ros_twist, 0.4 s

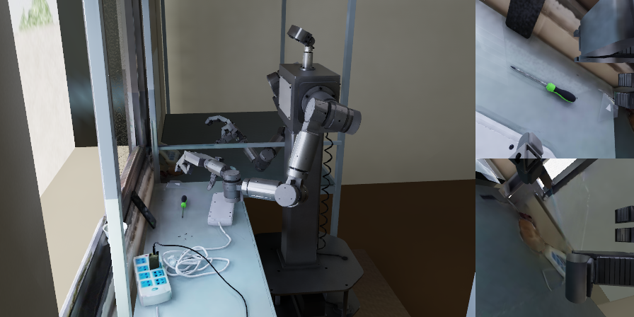R 360 -417 162, 93 3 -36, -15 94 -30, 124, tips -60 -28 152, -103 -169 146, -79 -190 142, -6 -90 64. L 466 54 120, 10 -4 -99, 80 -59 11, 129, tips -63 47 147, -95 192 126, -74 219 119, -11 105 33. Camera 469 1838 865, -9 -93 -34, -99 10 0

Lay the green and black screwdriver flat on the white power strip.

right_twist: {linear: {x: 0.000, y: 0.000, z: 0.000}, angular: {x: 0.00, y: 0.00, z: 0.00}}
right_gripper: {position: 0.124}
right_thumb: {thumb_x: 0.000, thumb_y: 0.000, thumb_z: 0.000}
right_index: {index_x: 0.000, index_y: 0.000, index_z: 0.000}
right_middle: {middle_x: 0.000, middle_y: 0.000, middle_z: 0.000}
right_ring: {ring_x: 0.000, ring_y: 0.000, ring_z: 0.000}
left_twist: {linear: {x: 0.132, y: -0.065, z: -0.083}, angular: {x: 0.20, y: 0.00, z: 0.79}}
left_gripper: {position: 0.129}
left_thumb: {thumb_x: 0.000, thumb_y: 0.000, thumb_z: 0.000}
left_index: {index_x: 0.000, index_y: 0.000, index_z: 0.000}
left_middle: {middle_x: 0.000, middle_y: 0.000, middle_z: 0.000}
left_ring: {ring_x: 0.000, ring_y: 0.000, ring_z: 0.000}
